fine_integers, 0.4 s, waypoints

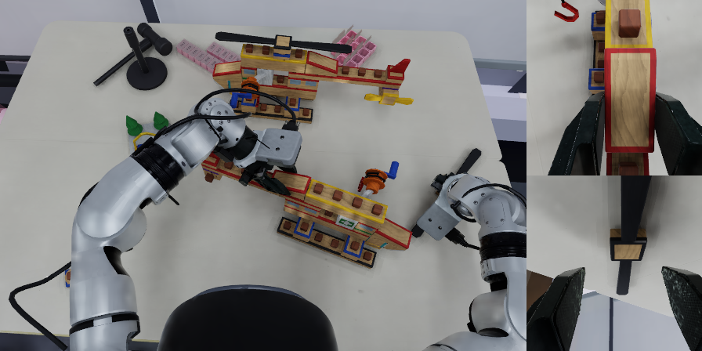R 328 -369 53, 35 -34 -87, 67 75 -2, 55. L 303 -45 149, -25 -67 -70, -93 36 0, 31. Camera 63 -5 700, 42 1 -91, 1 -100 0
32751,-36884,5282,9425,24855,-2665,5545,30313,-4460,14945,13733,-20036,5797,3130

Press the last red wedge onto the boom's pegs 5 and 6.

32765,-36873,5238,9424,24860,-2608,5498,30438,-3505,12496,14180,-19801,5281,0
